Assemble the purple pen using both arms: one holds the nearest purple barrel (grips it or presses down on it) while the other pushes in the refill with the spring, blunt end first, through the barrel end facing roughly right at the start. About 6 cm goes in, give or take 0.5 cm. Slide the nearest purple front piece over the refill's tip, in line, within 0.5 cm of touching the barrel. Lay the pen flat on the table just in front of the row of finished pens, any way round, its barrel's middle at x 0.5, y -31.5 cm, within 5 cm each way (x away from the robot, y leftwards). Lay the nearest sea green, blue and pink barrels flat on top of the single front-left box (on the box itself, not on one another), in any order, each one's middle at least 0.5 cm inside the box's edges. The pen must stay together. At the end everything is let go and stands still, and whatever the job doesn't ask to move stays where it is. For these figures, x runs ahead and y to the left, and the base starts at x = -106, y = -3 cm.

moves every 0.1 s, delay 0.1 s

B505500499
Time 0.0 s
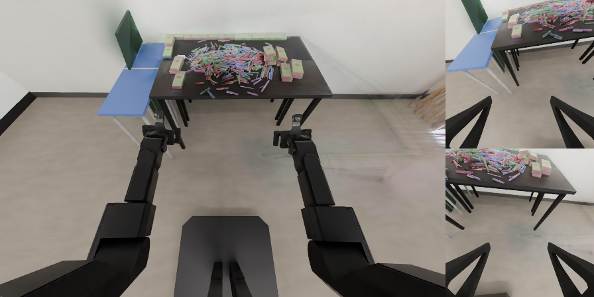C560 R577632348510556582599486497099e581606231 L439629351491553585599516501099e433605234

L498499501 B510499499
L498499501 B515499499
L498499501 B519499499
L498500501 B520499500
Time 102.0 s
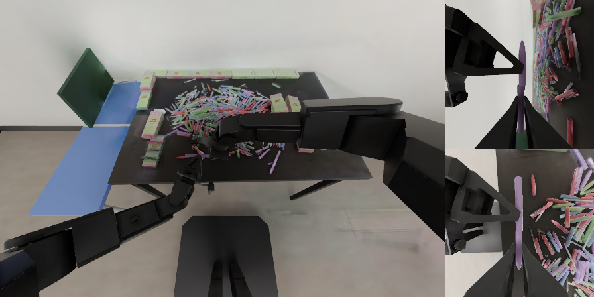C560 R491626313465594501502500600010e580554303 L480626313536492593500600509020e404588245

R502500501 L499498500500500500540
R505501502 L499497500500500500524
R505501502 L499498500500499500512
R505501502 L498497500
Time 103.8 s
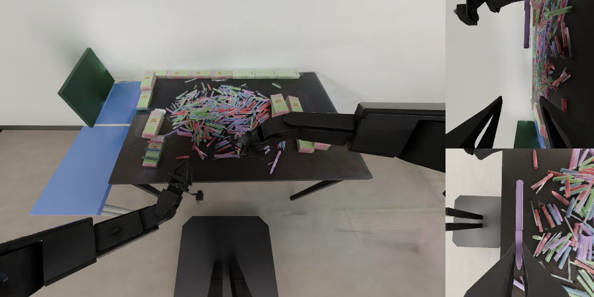C560 R523627313455590498495499600010e608547292 L469623304536492593501600508063e395582238

R543511506 L478494487
R546513506500500497500 L478493487
R545511506501499497500 L478493487
R545510507501499497500 L481494490
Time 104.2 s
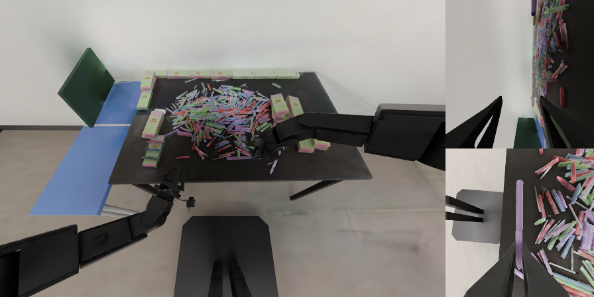C560 R537631313456590496491500600010e615545288 L462622298536493593501600508063e390578235

R544509508500499498500e516496487 L485494493
R544510508500499498500e515497487 L488494495
R544509511501501499500 L491495497
R545512504500500498500 L493496500
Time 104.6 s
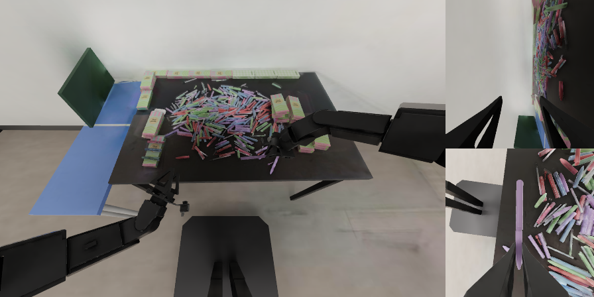C560 R551633316456589495486499599010e620542284 L458622296536493593500600507063e388576234

R544512503500500497500 L495496501
R545512503499500497500 L495495501
R545512503499499498500 L495496501
R546512504500500497500 L495496501
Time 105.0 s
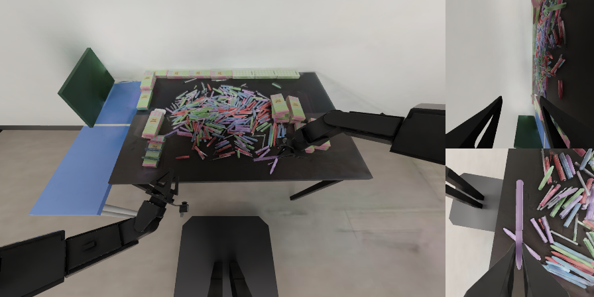C560 R564636316455589492482499598010e623541281 L458622296536493593501600507063e388576233

R547511504500500497500 L494496501
R546511504 L494496501
R545511504500500497500 L495496501
R543511503500501497500 L495496501
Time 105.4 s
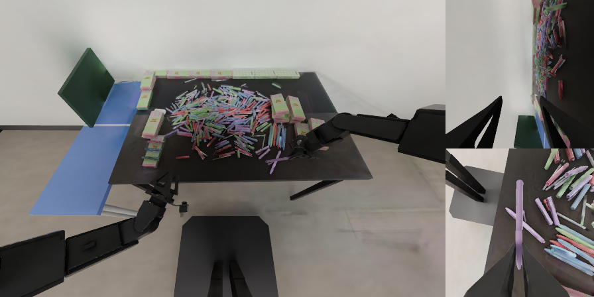C560 R579640317456589491479499598010e624540280 L458621296536493593501600507063e388576233

R537510502500502497500e504502494 L495496502
R532509502500502497500e503504495 L495496501
R525508501 L495496501
R522510497 L495496501
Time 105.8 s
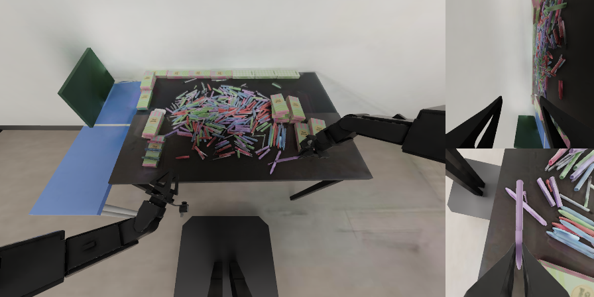C560 R588642319457590492479499598010e625540279 L458621296536493593501600507063e388576233

R516508496 L495496501
R515507495 L495496501
R514508494 L496497501
R516509494 L498499500
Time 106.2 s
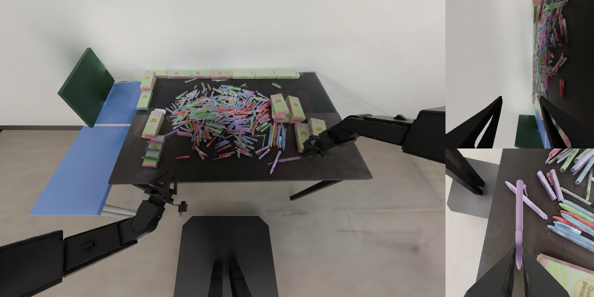C560 R592643319456590493480498598010e625540279 L457621296535492593500600508063e387575233

R516509494
R516508494
R515508495
R512507494
